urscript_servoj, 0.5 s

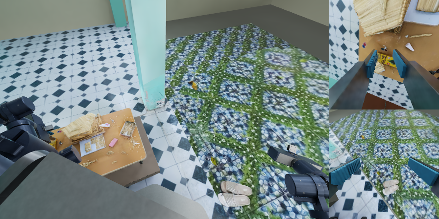R joints 111 -91 72 78 -10 -53 -157, 634 -404 168, 74 0 -68, 0 -100 -1, 92. L joints -94 -81 31 -101 -6 97 89, 257 759 125, 18 15 -97, -50 -84 -22, 30. Torso joints 491. Base. Head 22 52. Camera 145 29 860, 57 23 -79, 38 -93 1
servoj([1.9360, -1.5803, 1.2604, 1.3576, -0.1773, -0.9243, -2.7484]) # right
rq_move(1) # right
servoj([-1.6336, -1.4165, 0.5476, -1.7558, -0.1062, 1.6989, 1.5517]) # left
rq_move(172) # left
set_torso([0.491])
set_base([0.000, 0.000, 0.0000])
set_head([0.3850, 0.9073])

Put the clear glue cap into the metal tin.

servoj([-1.8430, -1.5371, 0.1990, -1.5687, 0.1135, 1.5402, 1.1735]) # left
rq_move(175) # left
set_base([0.000, 0.000, -0.0002])
set_head([0.3831, 0.9056])
